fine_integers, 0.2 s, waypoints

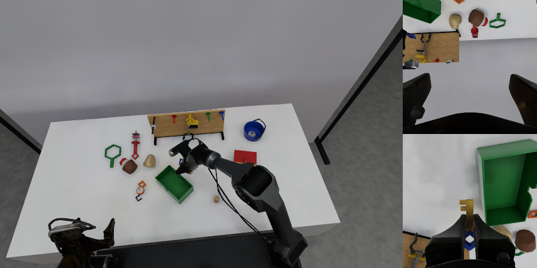R 365 15 115, 24 24 -94, -56 82 6, 9. L 110 295 303, 86 -8 -50, 9 100 1, 99. Camera -89 -33 1042, 56 -3 -83, -8 -100 -2
36462,1522,11528,-8233,27071,2298,853,11046,29474,30318,1034,20958,-503,9940

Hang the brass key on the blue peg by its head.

41035,-3772,14371,-4595,24355,3214,0,11048,29472,30347,1030,20948,-507,9940
